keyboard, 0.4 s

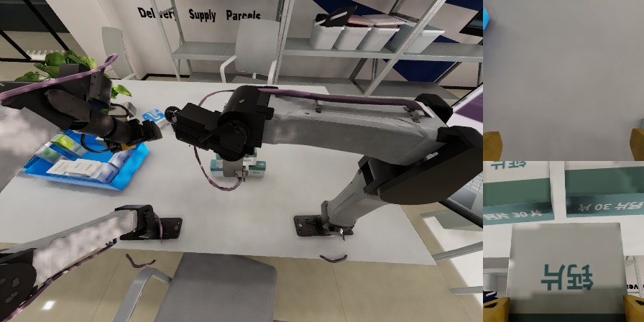R -18 311 297, -1 69 72, -100 0 -2, 64. L -319 332 315, 0 87 49, 94 -16 29, 79. Camera 547, 1 82 58, 100 -1 0

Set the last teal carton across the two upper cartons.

R> d1 x7 L> d1 s1
